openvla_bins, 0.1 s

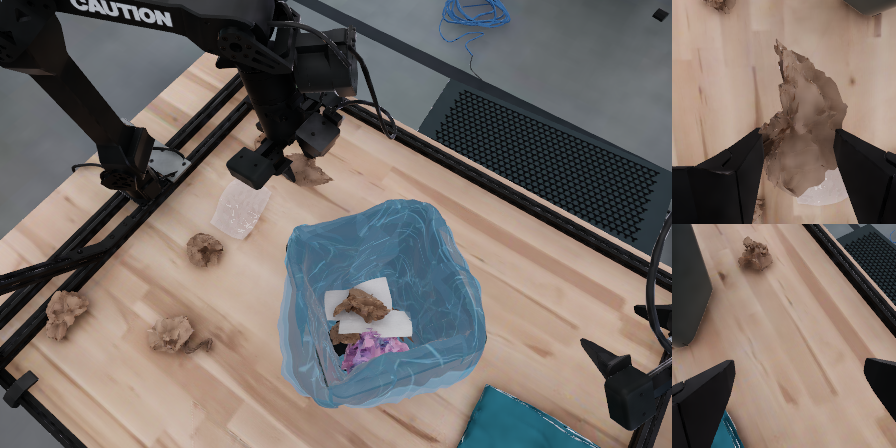R 331 125 505, -31 -24 92, 88 -43 18, 79. L -54 -85 632, 16 52 84, -61 72 -33, 38. Camera 710, -1 -41 -91

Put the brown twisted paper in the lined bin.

128 128 128 128 128 128 254 133 130 111 125 131 127 118
